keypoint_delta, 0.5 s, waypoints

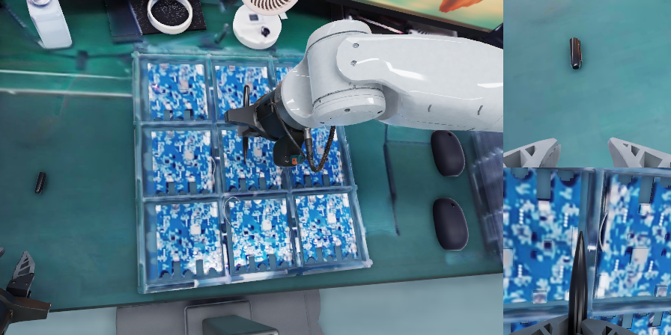R 123 584 258, -23 97 10, -97 -22 -14, 9. L -221 634 45, -2 73 69, 98 16 -15, 26. Camera 722, 21 93 31, 98 -22 0

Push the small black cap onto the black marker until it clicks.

R500500500491498499509502501 L496538612503507493492513486
